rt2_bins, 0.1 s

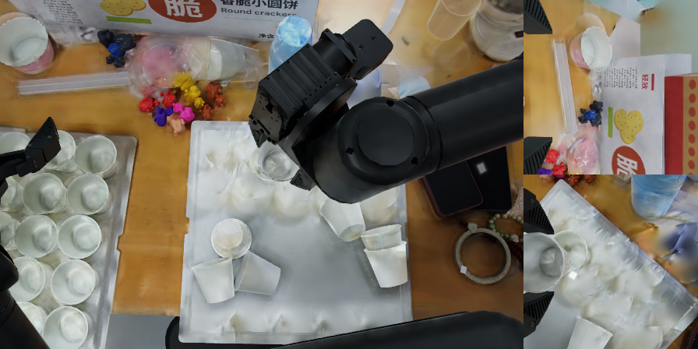R 339 -28 140, 1 9 -100, -86 -51 -6, 67. L 476 344 135, 77 -23 -60, -27 -96 2, 108. Camera 159 34 798, 24 -4 -97, -18 -98 0

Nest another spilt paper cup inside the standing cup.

0 131 129 127 125 129 128 114 128 128 128 128 128 128 0
